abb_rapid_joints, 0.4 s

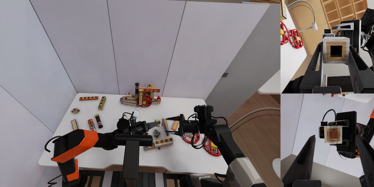R joints 7 73 -72 45 55 119, 205 -166 266, 27 85 -45, -95 16 -27, 59. L joints -64 104 -53 -56 -6 -70, 215 -117 263, 35 -93 6, -31 -5 95, 31. Camera -100 -13 808, 70 -1 -72, 3 -100 4
T_ROB_R: MoveAbsJ [6.5,73.4,-72.4,44.7,55.3,118.9], vmax, fine, tool0;
T_ROB_R: g_MoveTo 58.9;
T_ROB_L: MoveAbsJ [-64.3,103.5,-53.0,-56.4,-6.0,-70.1], vmax, fine, tool0;
T_ROB_L: g_MoveTo 31.1;

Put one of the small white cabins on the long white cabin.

T_ROB_R: MoveAbsJ [8.8,71.9,-70.4,37.7,55.6,124.4], vmax, fine, tool0;
T_ROB_R: g_MoveTo 59.2;
T_ROB_L: g_MoveTo 0.5;
